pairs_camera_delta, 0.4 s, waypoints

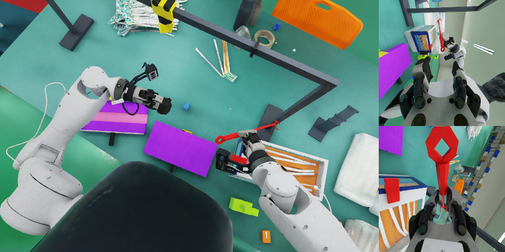R 185 28 736, -14 -56 81, -5 -82 -58, 18. L -72 -72 735, 96 30 0, 7 -21 -97, 49. Camera 982, 0 -24 -97

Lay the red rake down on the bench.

R: position x=-45 y=-26 z=+2 rotation rx=+10.2 ry=-5.1 rz=-4.8 grip=-18 | L: position x=+0 y=-1 z=+0 rotation rx=+0.1 ry=-0.1 rz=+0.0 grip=+1
